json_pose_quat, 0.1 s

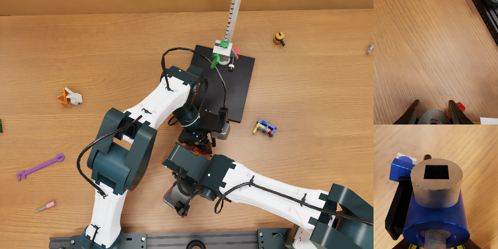R 180 34 74, 19 23 -95, 57 77 30, 28. L 252 -31 82, -52 -50 -69, -84 42 33, 26. Camera 34 43 928, 32 -1 -95, -3 -100 0
{"right": {"position": [0.180, 0.034, 0.074], "rotation": [0.057, 0.311, 0.938, 0.141], "gripper": 0.028}, "left": {"position": [0.252, -0.031, 0.082], "rotation": [0.389, 0.534, -0.749, 0.055], "gripper": 0.026}}

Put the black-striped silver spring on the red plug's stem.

{"right": {"position": [0.181, 0.034, 0.074], "gripper": 0.000}, "left": {"position": [0.252, -0.029, 0.080], "rotation": [0.387, 0.534, -0.750, 0.051], "gripper": 0.000}}
